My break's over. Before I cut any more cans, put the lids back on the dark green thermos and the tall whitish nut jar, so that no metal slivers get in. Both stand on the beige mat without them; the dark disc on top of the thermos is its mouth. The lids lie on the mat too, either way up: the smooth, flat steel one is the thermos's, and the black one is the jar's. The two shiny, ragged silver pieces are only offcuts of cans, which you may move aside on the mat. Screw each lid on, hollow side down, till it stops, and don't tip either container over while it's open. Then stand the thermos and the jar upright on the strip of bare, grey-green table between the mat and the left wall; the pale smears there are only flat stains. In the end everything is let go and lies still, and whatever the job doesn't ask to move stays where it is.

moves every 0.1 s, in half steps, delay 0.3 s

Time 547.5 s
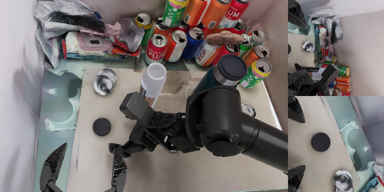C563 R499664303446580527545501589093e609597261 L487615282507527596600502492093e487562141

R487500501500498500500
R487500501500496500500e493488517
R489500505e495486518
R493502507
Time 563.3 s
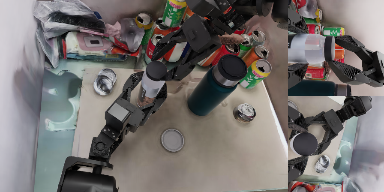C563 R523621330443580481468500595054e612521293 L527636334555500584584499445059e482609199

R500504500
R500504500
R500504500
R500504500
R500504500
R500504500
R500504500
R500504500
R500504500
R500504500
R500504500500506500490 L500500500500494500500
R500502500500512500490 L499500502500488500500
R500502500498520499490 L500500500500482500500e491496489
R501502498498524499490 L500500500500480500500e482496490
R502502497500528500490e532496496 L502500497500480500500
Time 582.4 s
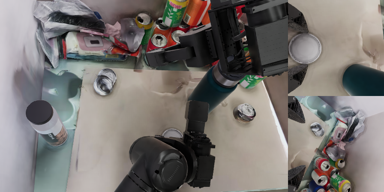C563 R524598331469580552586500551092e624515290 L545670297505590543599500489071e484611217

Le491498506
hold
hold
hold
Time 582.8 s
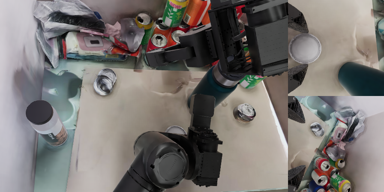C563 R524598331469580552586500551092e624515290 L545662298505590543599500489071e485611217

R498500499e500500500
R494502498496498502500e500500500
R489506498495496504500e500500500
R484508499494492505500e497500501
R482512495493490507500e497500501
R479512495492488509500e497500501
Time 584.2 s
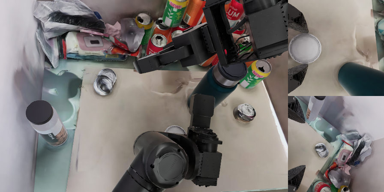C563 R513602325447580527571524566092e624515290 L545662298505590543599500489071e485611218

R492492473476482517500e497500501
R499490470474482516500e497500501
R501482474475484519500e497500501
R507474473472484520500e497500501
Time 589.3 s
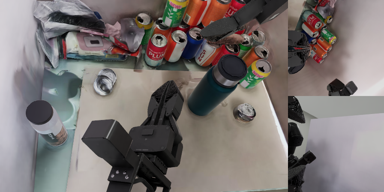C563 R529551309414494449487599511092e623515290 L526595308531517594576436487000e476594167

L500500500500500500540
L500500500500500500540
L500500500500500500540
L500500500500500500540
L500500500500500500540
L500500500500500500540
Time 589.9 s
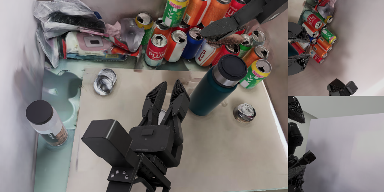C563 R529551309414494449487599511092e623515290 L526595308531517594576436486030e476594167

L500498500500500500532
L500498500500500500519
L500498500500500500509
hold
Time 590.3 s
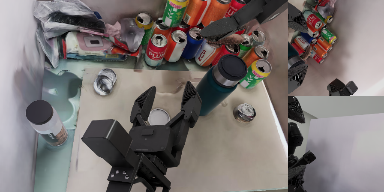C563 R529551309414494449487599511092e623515290 L526595308531517594576436486078e476594167

hold
hold
hold
hold
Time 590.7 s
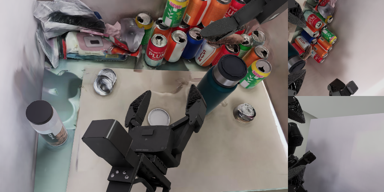C563 R529551309414494449487599511092e623515290 L526595308531517594576436486092e476594167

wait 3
L502514501497500501500e503502502
L507550507488500504500e507514515
L516600516474500509500e512528535
L525638520464504514500e517540556
L532662517458506519500e522548574
L531670514453508526500e525548587
L536668508452514530500e527548601
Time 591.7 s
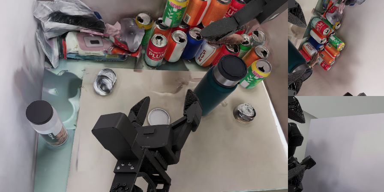C563 R529551309414494449487599511092e623515290 L528609309530530590579439494092e477598172

L530648506455518534500e528542611
L522628503459520538500e528532614
L513600506466522539500e527522613
L504576505470524540500e526512607
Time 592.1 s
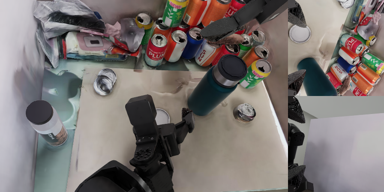C563 R529551309414494449487599511092e623515290 L534644310526564572590456506092e482607189

L498548511478524538500e524504599
L493528514485522533500e519498581
L494514513489518524500e516496562
L495506511495510514500e508496537
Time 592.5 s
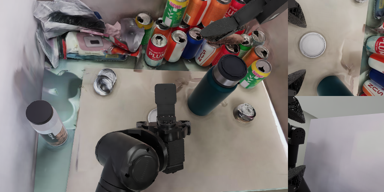C563 R529551309414494449487599511092e623515290 L535663310513586550599485499092e487611210

L501502506499504504500e503498514
L501504498
L499504497
hold
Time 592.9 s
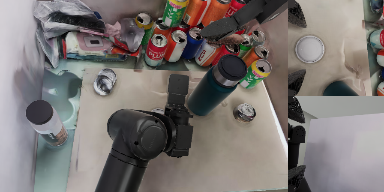C563 R529551309414494449487599511092e623515290 L533666312505590544599499489092e490611222

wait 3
L504520512499500502494
L507536522499500502494
L505528518500500500494e471492528
L500510507e473494518
L493502503
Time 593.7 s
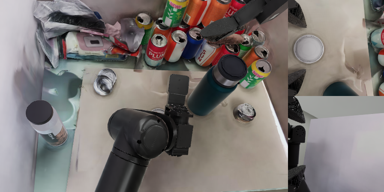C563 R529551309414494449487599511092e623515290 L534668313505590543599500489090e489610223

L501498503500500500460
L502498501500500500460
L502500501500500500460
L502500501500500500460
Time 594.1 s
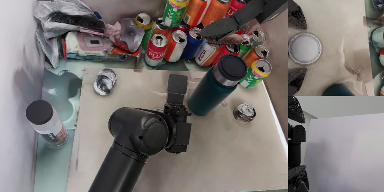C563 R529551309414494449487599511092e623515290 L534671315505590543599500489084e486610226

L502500501500500500460
L502498501500500500460
L502464501
L500430500
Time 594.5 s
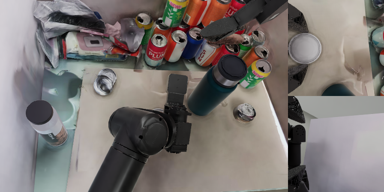C563 R529551309414494449487599511092e623515290 L534671315505590543599500489071e486610226

L502442508e501498513
L500476510e488496511
L493498503
hold
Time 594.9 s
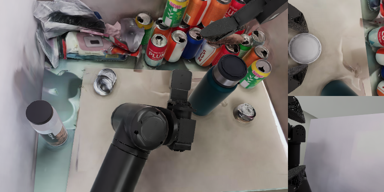C563 R529551309414494449487599511092e623515290 L535664314505590543599500489071e488610226

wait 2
L502498501501498498490e499500497
L506498499503494492490e497504483
L511496495507490483490e494506462
L510490492511484476490e489508442
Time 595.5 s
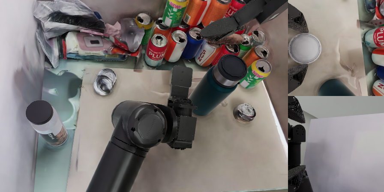C563 R529551309414494449487599511092e623515290 L534662315505590543599500489071e486609227

L508478496517480473490e486506425
L504462498523478467490e484502414
L497440505529478464490e483498401
L484416506537480465490e482490395
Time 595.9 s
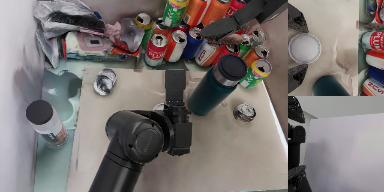C563 R529551309414494449487599511092e623515290 L537660315513586550599487497072e485610219

L475386507544484467490e480482392
L466362501549486471490e480474392
L463336494551490475490e481466394
L461324483554494481490e480460402
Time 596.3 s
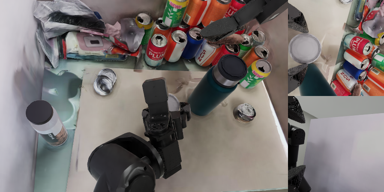C563 R529551309414494449487599511092e623515290 L536645318524566571592462505072e482609200

L463312472556498485490e480454409
L471322458551502489490e482452417
L477336455545504495490e484454431
L485362455538504497490e487460448
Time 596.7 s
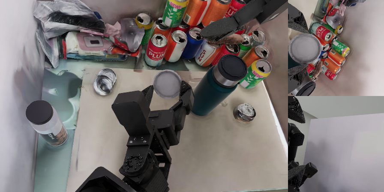C563 R529551309414494449487599511092e623515290 L529610318527529592584447491072e478603181

L490394462530504499490e490468462
L495440475516504501490e494480477
L498476489506502502490e497492491
L499494497
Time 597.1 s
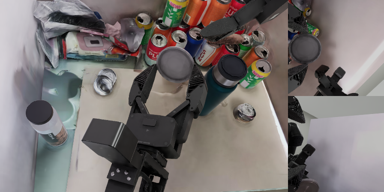C563 R529551309414494449487599511092e623515290 L525579310530497595582449473072e475595168

hold
hold
hold
L500468507514502500490e502510511
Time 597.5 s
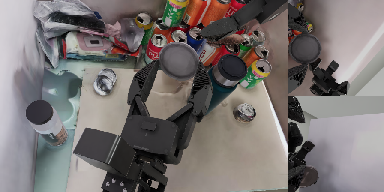C563 R529551309414494449487599511092e623515290 L524574307532493595582451469072e474594167

L505400518548508504490e505532542
L513356514574512509490e507548568
L515384503563510512490e506540562
L507450500527504507490e503520534
L501490503506500502490
hold
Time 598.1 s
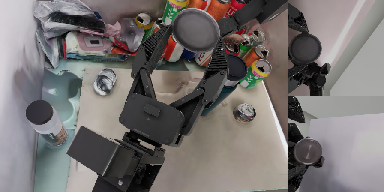C563 R529551309414494449487599511092e623515290 L526553309539463584581470450072e475598173

hold
hold
hold
R497500498499500502494
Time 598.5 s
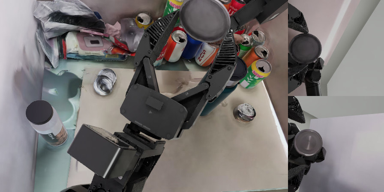C563 R529551309414494449487599511092e623515290 L527550309540457581581475447072e475600177

R493498495499500502494
R492498494500500500494
R491498496
R491496496
R490498493
R490498493
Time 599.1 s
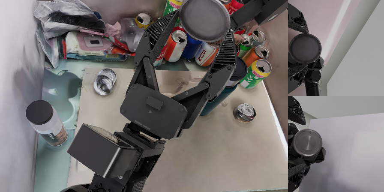C563 R528551308414494449487599510087e623515290 L527550309540457581581475447072e475600177

R490498493
R488496492
R488496492
R492498494
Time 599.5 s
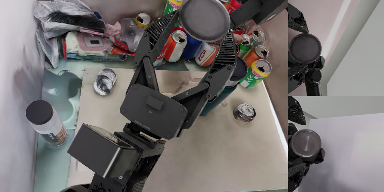C563 R526551308414494449487599510086e623515290 L527550309540457581581475447072e475600177

R495500497
R497500498
R497500498500498500468
R498500499500498500468
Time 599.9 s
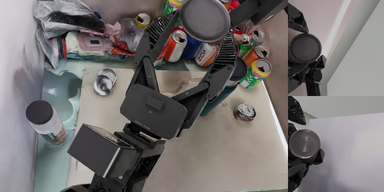C563 R525550307414494449487599510086e623514290 L527550309540457581581475447072e475600177

R500500500500500500473e503508502
R500500500499500502483e506510502
R500500500499500502483
R500500500498500499483
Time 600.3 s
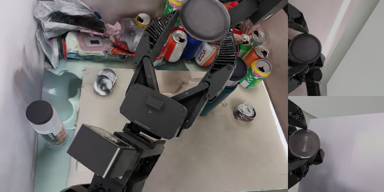C563 R524550307415494448487599511071e622515290 L527550309540457581581475447072e475600177

hold
hold
hold
hold
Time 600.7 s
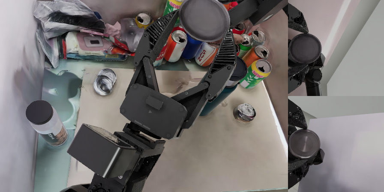C563 R525550307414494449487599510071e623515290 L527550309540457581581475447072e475600177

L501500498500500500521
L501500498500500500521
L500500500500500500519
L498500499500500500510
hold
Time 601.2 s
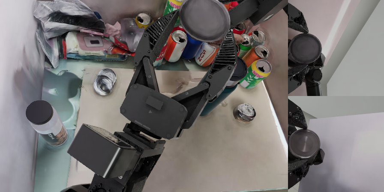C563 R524550307414494449487599510071e623515290 L527550309540457581581475447077e475600177

hold
hold
hold
hold
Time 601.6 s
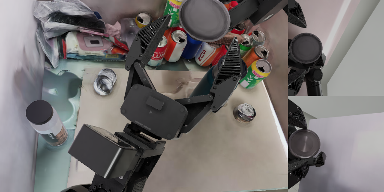C563 R524550307415494448487599510071e622515290 L527550309540457581581475447092e476600175

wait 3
L489500485e510488475
L468500451e528460427
L458502444e533450413
L472506471e520468450
L489504495
hold
hold
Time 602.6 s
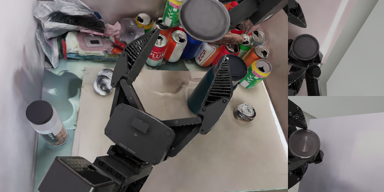C563 R524550307415494448487599510071e622515290 L522550301541457581581475446092e479594166

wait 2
L501510506e502502501
L502538518493496503500e507508507
L507580536488492506500e513514514
L514614551484488509500e519520522
L526642557480488511500e524526529
